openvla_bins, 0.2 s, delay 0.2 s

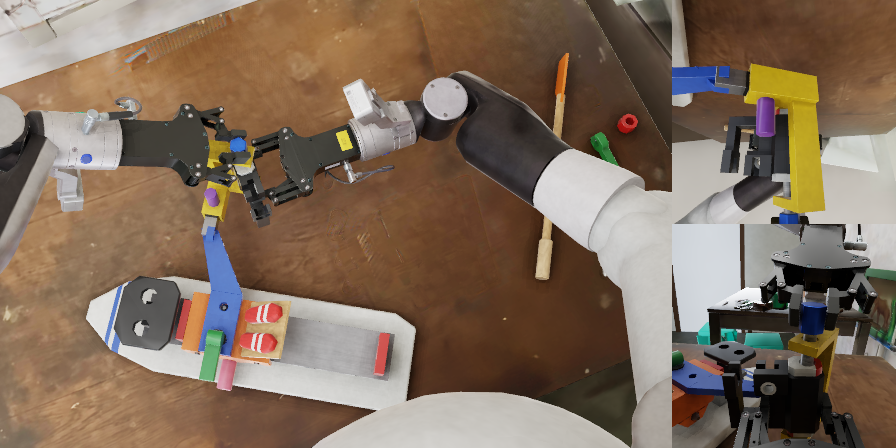R -101 -61 893, -93 34 -13, -36 -91 20, 46. L -115 -88 808, 85 -3 53, -21 -94 28, 19. Camera 979, 0 -28 -96

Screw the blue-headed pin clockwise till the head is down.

128 128 128 128 128 128 2 128 128 127 128 128 128 50
